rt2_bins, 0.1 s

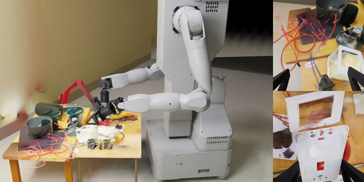R 489 -36 76, 1 20 -98, 100 -9 0, 61. L 567 237 176, 82 -25 -52, -31 -95 -3, 89. Base. Camera 460 1784 908, -9 -93 -34, -99 10 0

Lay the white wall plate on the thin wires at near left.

0 123 129 129 142 129 129 198 122 124 129 123 124 116 2 128 128 128
